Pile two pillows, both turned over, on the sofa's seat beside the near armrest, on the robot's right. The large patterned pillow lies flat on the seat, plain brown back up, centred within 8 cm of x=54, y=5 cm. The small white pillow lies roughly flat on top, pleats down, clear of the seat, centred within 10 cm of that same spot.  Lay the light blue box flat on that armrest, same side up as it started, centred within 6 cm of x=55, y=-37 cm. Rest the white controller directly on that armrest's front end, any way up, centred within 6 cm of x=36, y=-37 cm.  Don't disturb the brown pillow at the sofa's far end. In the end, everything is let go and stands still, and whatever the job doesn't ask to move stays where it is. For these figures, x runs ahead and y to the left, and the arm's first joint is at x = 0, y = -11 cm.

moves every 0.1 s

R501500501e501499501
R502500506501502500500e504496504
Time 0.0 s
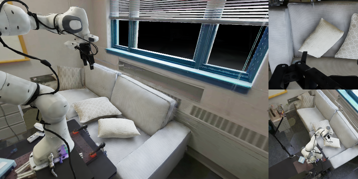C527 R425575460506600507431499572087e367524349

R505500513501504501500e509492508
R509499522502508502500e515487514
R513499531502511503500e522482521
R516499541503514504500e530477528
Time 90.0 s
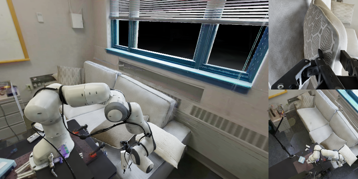C527 R482730441441529575492405531033e479599391

hold
R501498502
R500498502
R500498502
R500498502
R497501507
R494503512501500500490
R491505516502500500490
R489507519503500501490
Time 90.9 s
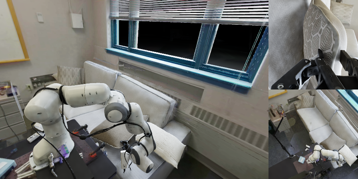C527 R481730443440528575493405530033e479600391

R489509519
R491509515
R493509513
R494509513501500499490
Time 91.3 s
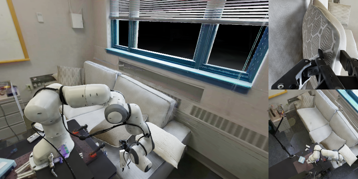C527 R479731446440526575494404528032e479602392

R494509514502501499490
R494510515
R494510514
R495509512
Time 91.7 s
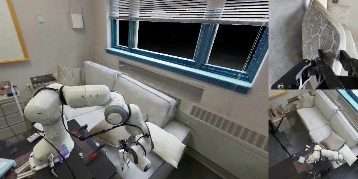C527 R478732447439525575495404527032e478603392

R497508510
R498508509
R499507508
R499507508
R499507508
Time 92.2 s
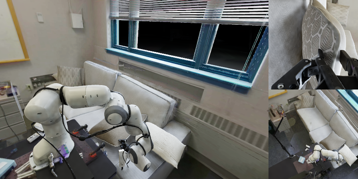C527 R477732448439524576495404527032e478603392

R500507506
R500506504
R501505501
R502503499
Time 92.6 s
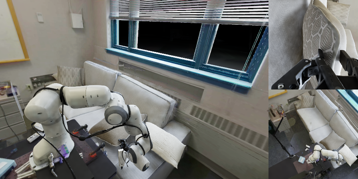C527 R477734450440525576494404527032e478604393

R502502499
hold
hold
hold
hold
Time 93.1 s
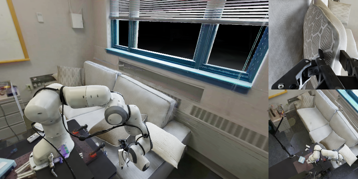C527 R477734450441525576493404527032e478604393

R500499499500499500540
R499499499500499500540
R499499499500499500540
R499498498500499501540
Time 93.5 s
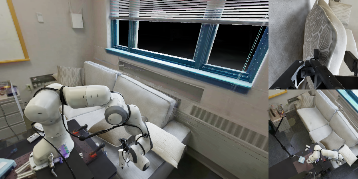C527 R477734450441526576492404527054e478604393

R499498498500500501537
R499498497500500501528
R500498497500500501519
R500498497500500501510
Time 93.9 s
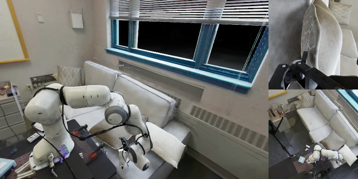C527 R477734450440526576492404527086e478604393

R499498497
R499498498
R499498499
R499497499
R499497499
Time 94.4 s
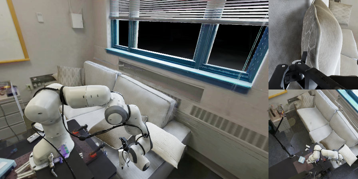C527 R477734450440526576492404527087e478604393

R499498499
hold
hold
R504500487495500500500
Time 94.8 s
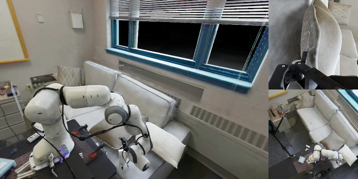C527 R477734450440526576493404527087e478604393

R509502474489500499500
R513500465485500498500
R516497461483500496500
R515481469484500496500
